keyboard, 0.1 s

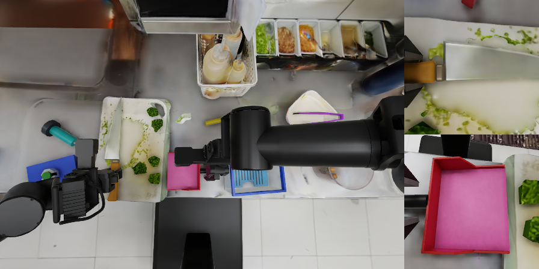R 27 666 -24, -21 94 -26, -7 25 97, 38. L -289 679 -35, 0 98 20, 100 0 1, 29. Camera 707, 1 99 14, 100 -1 0

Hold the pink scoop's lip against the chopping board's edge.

R> a1 f2 x1 L> x1
